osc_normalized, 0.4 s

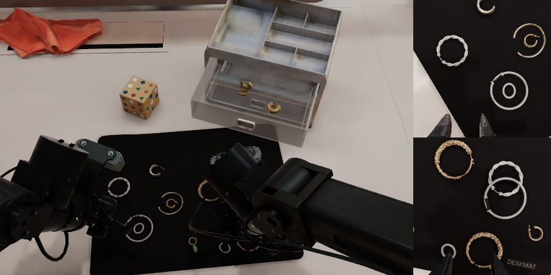R 277 -73 75, 36 10 -93, 27 -96 1, 28. L 294 160 84, 43 -19 -88, -42 -91 0, 24. Camera 0 -13 713, 56 -1 -83, -2 -100 -1

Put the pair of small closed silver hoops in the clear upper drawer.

[-0.133, 0.052, -0.124, 0.000, -0.001, 0.075, 0.38, -0.048, -0.147, -0.104, 0.010, 0.019, -0.009, 0.45]
